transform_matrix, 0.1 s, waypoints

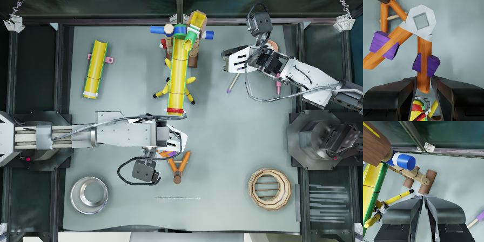R 252 -131 169, 47 52 -71, 31 -85 -42, 0. L 24 54 167, 2 1 -100, 28 96 1, 15. Camera 3 -2 854, 7 0 -100, 0 -100 0
right matrix: 0.826 0.311 0.470 0.252 0.026 -0.853 0.521 -0.131 0.563 -0.418 -0.713 0.169; gripper: 0.000
left matrix: -0.961 0.276 0.020 0.024 0.276 0.961 0.006 0.054 -0.017 0.012 -1.000 0.167; gripper: 0.015

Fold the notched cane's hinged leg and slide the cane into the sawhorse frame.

right matrix: 0.746 0.473 0.469 0.232 0.099 -0.775 0.624 -0.112 0.658 -0.419 -0.625 0.187
left matrix: -0.958 0.285 0.018 -0.026 0.285 0.958 -0.010 0.021 -0.020 -0.004 -1.000 0.182; gripper: 0.000
